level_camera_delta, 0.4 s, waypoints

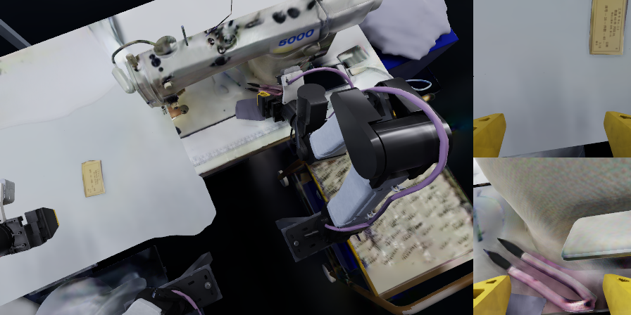R 106 688 340, -35 50 79, 93 10 35, 69. L -418 571 -8, -8 96 29, 96 0 26, 73. Camera 704, 0 98 22, 100 0 0

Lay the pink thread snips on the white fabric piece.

R500506495498500500501 L506490496500503499501
